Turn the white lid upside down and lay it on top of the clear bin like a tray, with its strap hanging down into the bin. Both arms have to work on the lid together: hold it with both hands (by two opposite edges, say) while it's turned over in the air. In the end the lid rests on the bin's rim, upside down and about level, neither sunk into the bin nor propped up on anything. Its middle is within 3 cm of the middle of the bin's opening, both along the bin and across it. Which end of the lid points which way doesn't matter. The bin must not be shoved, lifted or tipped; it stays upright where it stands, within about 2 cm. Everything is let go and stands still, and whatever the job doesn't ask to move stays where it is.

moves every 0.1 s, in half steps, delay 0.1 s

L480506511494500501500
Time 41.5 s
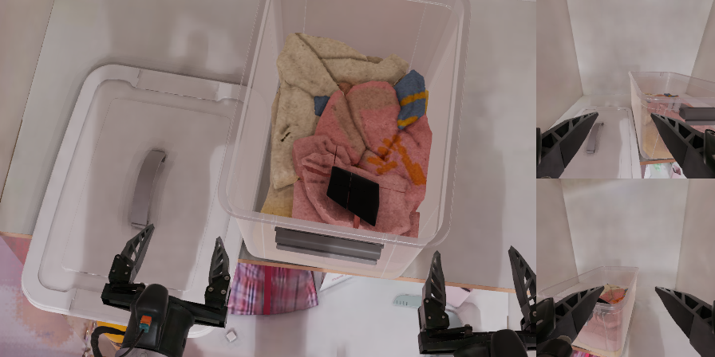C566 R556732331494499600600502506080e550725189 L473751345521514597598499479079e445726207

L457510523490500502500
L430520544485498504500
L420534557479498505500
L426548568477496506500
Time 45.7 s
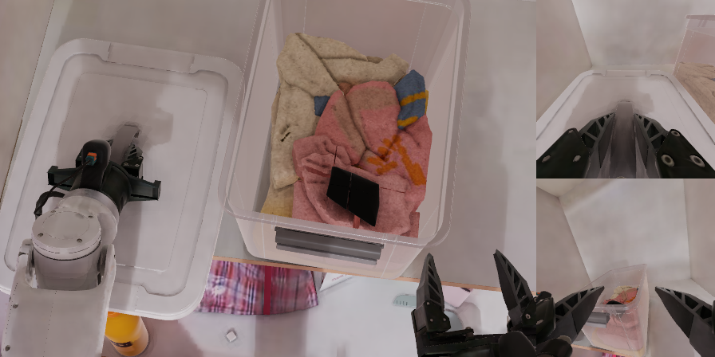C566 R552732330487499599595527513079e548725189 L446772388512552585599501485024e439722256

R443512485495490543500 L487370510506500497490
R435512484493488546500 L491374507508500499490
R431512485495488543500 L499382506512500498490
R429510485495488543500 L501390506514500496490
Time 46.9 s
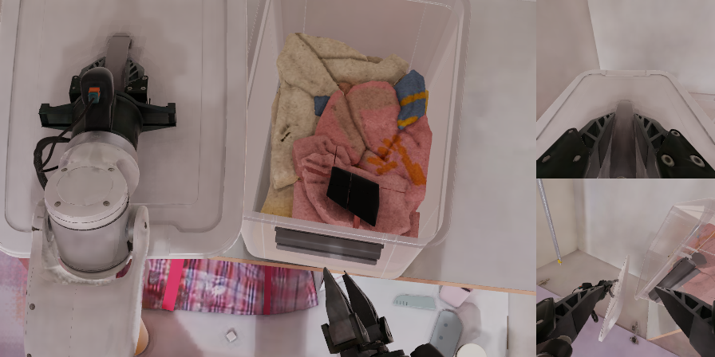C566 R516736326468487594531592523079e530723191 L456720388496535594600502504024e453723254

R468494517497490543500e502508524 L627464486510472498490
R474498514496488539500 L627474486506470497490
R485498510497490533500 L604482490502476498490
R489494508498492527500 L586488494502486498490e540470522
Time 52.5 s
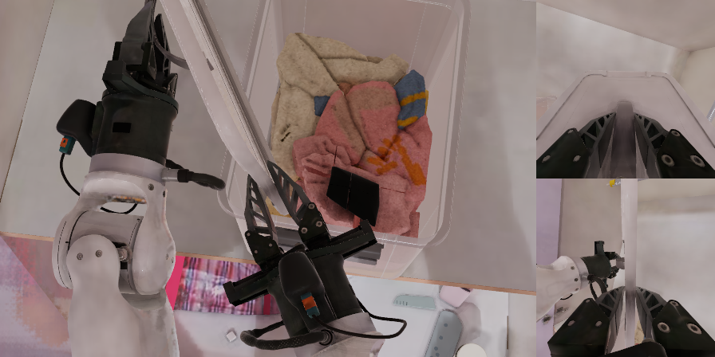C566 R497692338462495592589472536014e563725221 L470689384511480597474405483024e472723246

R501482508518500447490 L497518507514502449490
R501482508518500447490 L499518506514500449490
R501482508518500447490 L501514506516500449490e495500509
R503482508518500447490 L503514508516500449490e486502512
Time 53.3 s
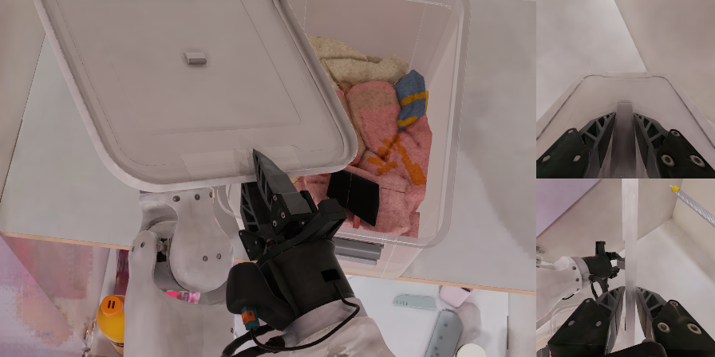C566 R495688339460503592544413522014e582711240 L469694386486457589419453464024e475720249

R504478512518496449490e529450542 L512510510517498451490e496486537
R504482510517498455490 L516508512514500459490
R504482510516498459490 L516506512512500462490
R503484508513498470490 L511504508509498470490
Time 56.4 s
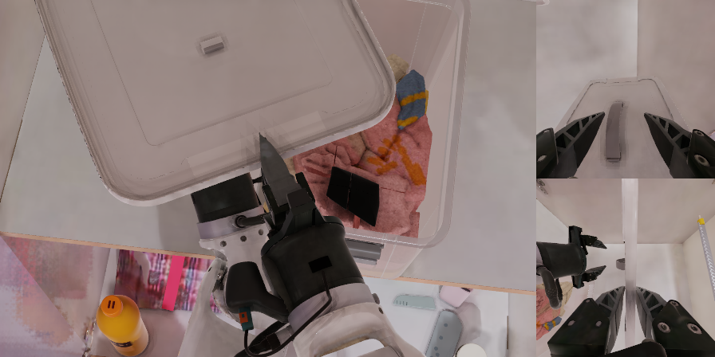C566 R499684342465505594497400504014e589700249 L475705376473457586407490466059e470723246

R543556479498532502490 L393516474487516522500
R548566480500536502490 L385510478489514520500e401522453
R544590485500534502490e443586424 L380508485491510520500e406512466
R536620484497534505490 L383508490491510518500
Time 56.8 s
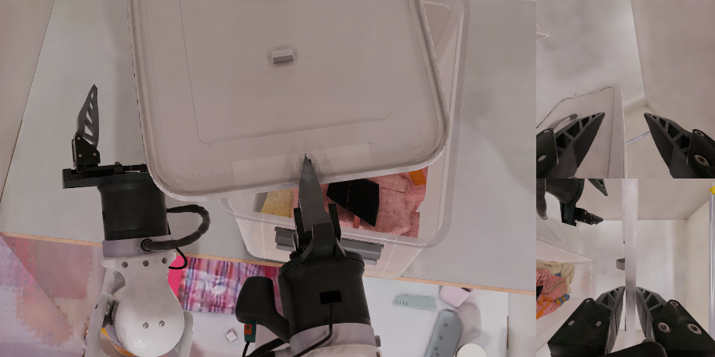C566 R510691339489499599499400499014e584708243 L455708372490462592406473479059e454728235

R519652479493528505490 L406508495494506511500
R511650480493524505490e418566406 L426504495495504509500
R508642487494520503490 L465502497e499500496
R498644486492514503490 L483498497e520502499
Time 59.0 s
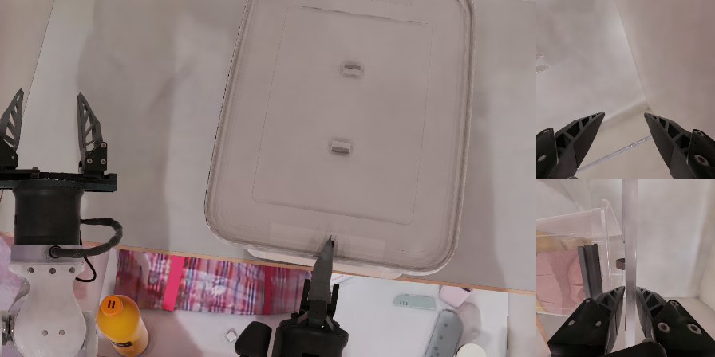C566 R517739337516501599501400500014e552728213 L438709371498466594408464485059e446729232

R507518531
R505518534e459502509
R502518524e457502499
R493518507
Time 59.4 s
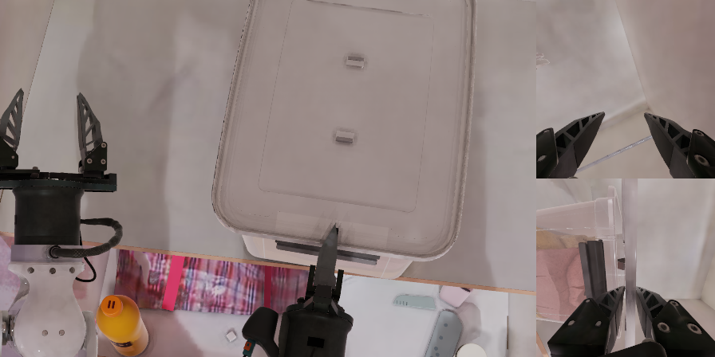C566 R519743342517500599500400500014e548728214 L438709371498466594408464485059e446729232

R492514501
R504506501
hold
Re489500496
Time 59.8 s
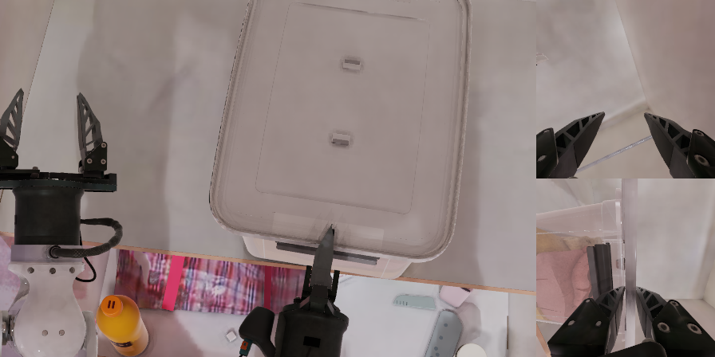C566 R518745342517500599501400500014e545728214 L438709371498466594408464485059e446729232

Re489500496
hold
hold
hold
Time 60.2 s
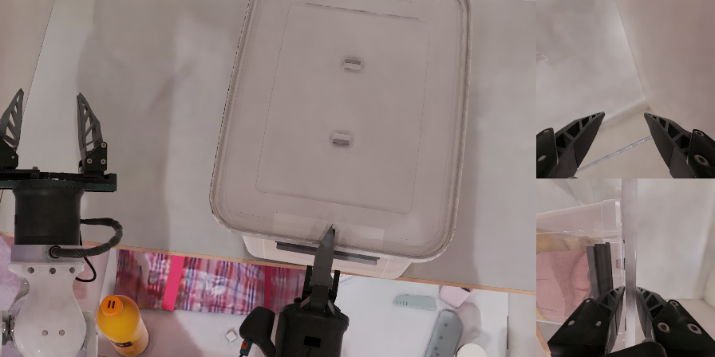C566 R518745342517500599501400500014e544728214 L438709371498466594408464485059e446729232

hold
R500500500500502500516
R500500500498502500516
R500500500498500502514
hold
R502504500
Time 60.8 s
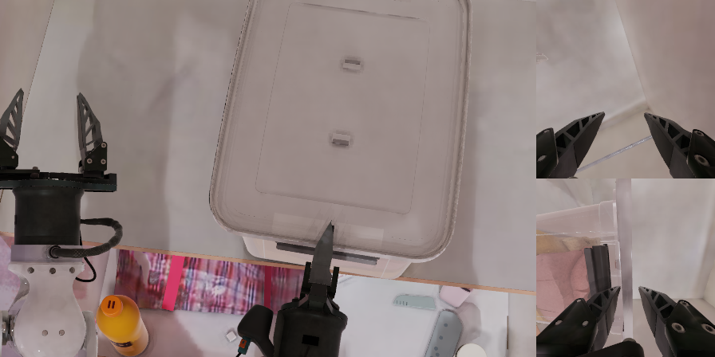C566 R517744343517500599502400500029e544728213 L438709371498466594408464485059e446729232

R502504500
R502504500
R499504482
R494502464
R492500438500494498518
R496498424500488500518
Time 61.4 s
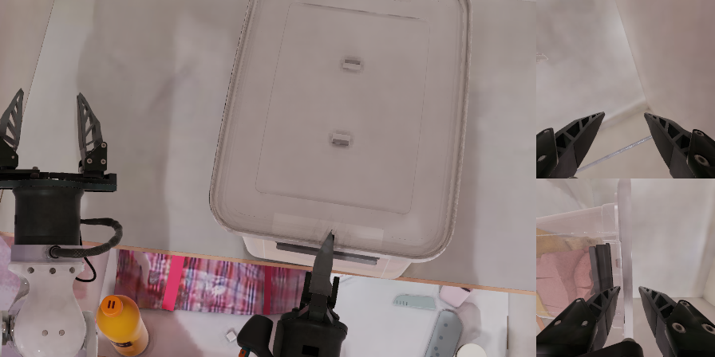C566 R517744338516500599502400500033e545728209 L438709371498466594408464485059e446729232

R509502428498486500540e539492425
R513502441498484498533e542488435
R514504459498490498520
R512506474500494498500
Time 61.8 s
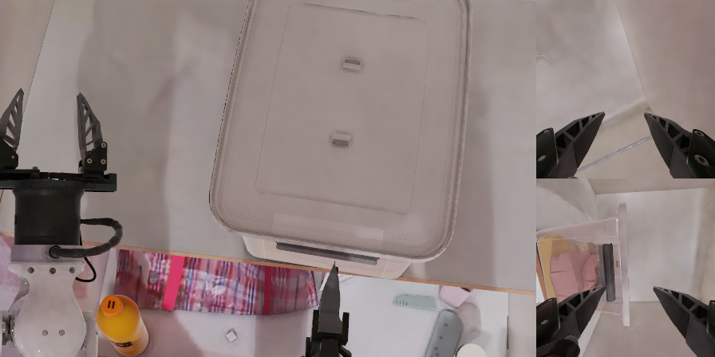C566 R518743326507500600502400500076e552727198 L438709371498466594408464485059e446729232

R506502489
R501500496
hold
hold
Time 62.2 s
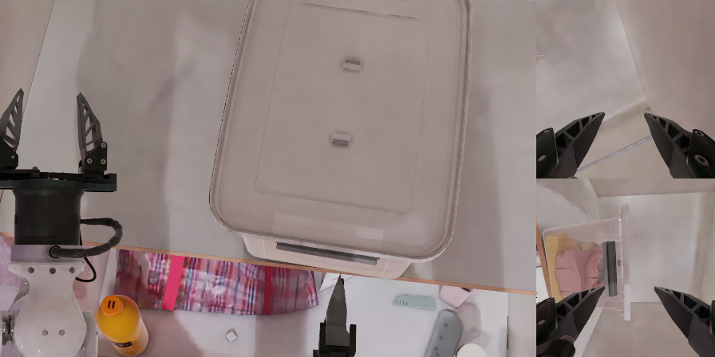C566 R519744324505500600501400500077e554726195 L438709371498466594408464485059e446729232

hold
hold
hold
hold
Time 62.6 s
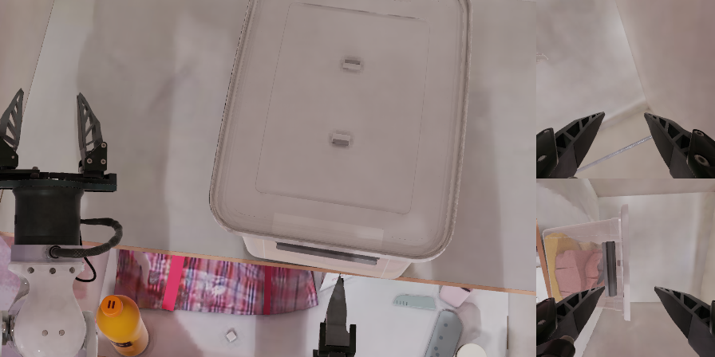C566 R519744324505500600501400500077e554726195 L438709371498466594408464485059e446729232

hold
hold
hold
hold
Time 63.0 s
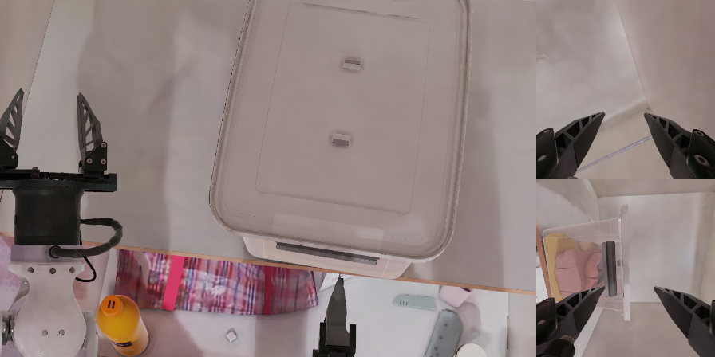C566 R519744324505500600501400500077e554726195 L438709371498466594408464485059e446729232

hold
hold
hold
hold
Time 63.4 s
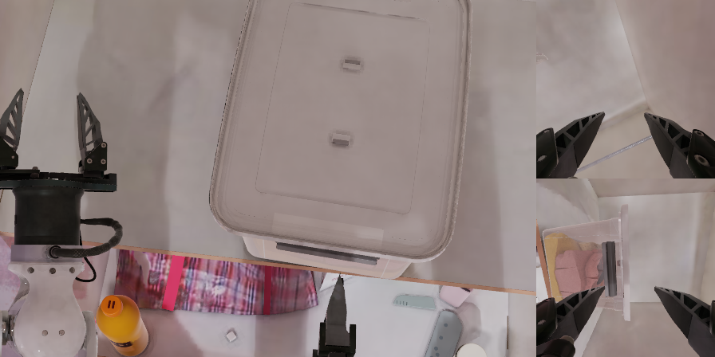C566 R519744324505500600501400500077e554726195 L438709371498466594408464485059e446729232

done
